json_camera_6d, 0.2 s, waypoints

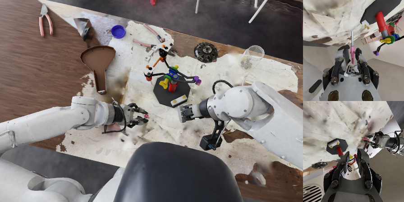R 111 48 652, -49 21 85, -86 8 -51, 22. L -28 60 747, 78 9 61, 13 -99 -2, 16. Camera 868, 0 -32 -95
{"right": {"position": [0.111, 0.048, 0.652], "rotation": [0.170, 0.976, -0.139, -0.856, 0.076, -0.512], "gripper": 0.022}, "left": {"position": [-0.028, 0.060, 0.747], "rotation": [-0.607, -0.092, 0.789, 0.127, -0.992, -0.018], "gripper": 0.016}}

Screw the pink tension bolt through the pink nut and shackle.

{"right": {"position": [0.104, 0.053, 0.649], "rotation": [0.248, 0.965, -0.085, -0.864, 0.181, -0.469], "gripper": 0.022}, "left": {"position": [0.006, 0.067, 0.739], "rotation": [-0.586, -0.065, 0.808, 0.155, -0.987, 0.033], "gripper": 0.000}}
